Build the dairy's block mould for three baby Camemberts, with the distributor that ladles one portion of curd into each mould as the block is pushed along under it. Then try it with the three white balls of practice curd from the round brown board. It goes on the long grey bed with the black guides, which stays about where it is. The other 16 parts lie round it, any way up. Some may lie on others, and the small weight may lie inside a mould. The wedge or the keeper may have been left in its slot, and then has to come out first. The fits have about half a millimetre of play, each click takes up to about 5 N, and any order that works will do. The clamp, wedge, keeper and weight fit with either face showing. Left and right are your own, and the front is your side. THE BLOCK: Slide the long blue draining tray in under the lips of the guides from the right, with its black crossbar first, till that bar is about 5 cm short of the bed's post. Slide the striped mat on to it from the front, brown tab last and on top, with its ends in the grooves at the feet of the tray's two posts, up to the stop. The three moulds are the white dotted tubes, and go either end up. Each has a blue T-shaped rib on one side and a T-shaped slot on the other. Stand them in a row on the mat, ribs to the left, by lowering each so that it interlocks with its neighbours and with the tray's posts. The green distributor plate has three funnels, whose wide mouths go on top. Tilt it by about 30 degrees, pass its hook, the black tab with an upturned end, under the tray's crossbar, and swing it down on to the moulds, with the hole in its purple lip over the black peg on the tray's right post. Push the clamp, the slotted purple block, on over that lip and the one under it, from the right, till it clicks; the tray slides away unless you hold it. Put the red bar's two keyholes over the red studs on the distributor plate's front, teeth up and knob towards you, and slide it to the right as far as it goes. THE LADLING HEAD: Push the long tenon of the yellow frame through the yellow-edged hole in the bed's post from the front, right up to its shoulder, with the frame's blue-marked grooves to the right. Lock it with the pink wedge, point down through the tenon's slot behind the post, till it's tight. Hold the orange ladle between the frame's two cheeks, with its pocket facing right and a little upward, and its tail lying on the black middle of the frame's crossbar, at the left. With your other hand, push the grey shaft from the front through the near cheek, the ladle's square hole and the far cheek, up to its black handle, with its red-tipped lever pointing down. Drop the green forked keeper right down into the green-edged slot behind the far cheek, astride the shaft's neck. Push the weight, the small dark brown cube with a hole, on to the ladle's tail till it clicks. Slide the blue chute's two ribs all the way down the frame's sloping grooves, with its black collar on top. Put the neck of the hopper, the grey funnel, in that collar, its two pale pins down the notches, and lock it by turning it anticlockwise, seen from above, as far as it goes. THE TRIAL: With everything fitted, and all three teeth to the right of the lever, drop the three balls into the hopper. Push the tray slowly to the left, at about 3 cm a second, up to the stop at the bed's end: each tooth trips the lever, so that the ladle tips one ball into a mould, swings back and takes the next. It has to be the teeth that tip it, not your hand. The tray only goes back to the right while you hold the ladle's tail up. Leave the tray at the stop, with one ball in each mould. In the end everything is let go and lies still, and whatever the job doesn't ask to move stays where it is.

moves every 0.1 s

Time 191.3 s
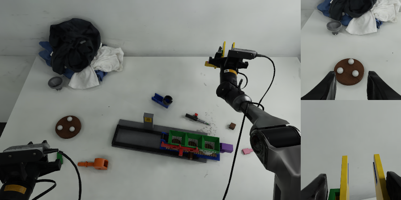C555 R576642415521506598598500479052 L426631309487540591599504512029

R442427494513496503490
R437436492511495503490
R434444491510494504490
R430455489507493504490
R428463487505493504490
